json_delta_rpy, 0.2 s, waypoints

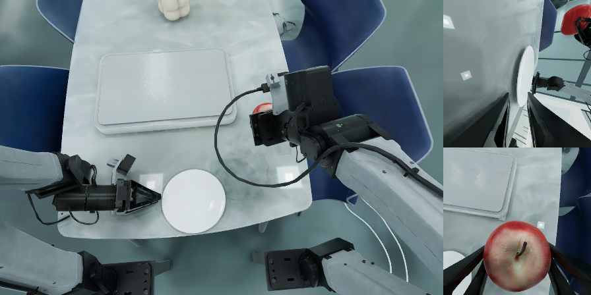R 319 -152 132, 59 15 -79, 24 -97 0, 78. L 178 130 22, 2 -91 -42, -1 -42 91, 30. Camera 52 -7 611, 39 -6 -92, -7 -100 4

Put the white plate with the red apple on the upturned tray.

{"right": {"position": {"x": -0.3, "y": -0.1, "z": -0.1}, "grip": 0.74}, "left": {"position": {"x": 0.3, "y": -0.3, "z": 0.0}, "rotation": {"roll": -0.1, "pitch": -0.1, "yaw": 0.1}}}
